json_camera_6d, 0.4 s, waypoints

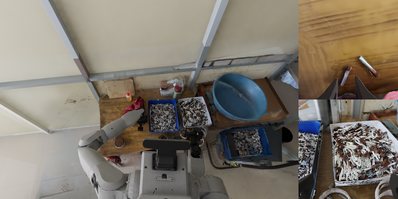R 336 227 1320, 9 -64 77, 100 6 -6, 89. L -65 204 1490, 0 49 87, -100 -5 2, 21. Camera 1432, 0 -49 -87
{"right": {"position": [0.336, 0.227, 1.320], "rotation": [0.006, -0.768, -0.641, 0.996, 0.061, -0.064], "gripper": 0.089}, "left": {"position": [-0.065, 0.204, 1.490], "rotation": [-0.057, 0.868, -0.494, -0.998, -0.052, 0.025], "gripper": 0.021}}

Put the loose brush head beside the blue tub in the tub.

{"right": {"position": [0.334, 0.227, 1.322], "rotation": [0.006, -0.768, -0.641, 0.996, 0.062, -0.064], "gripper": 0.089}, "left": {"position": [-0.062, 0.212, 1.498], "rotation": [-0.049, 0.868, -0.494, -0.999, -0.040, 0.029], "gripper": 0.023}}
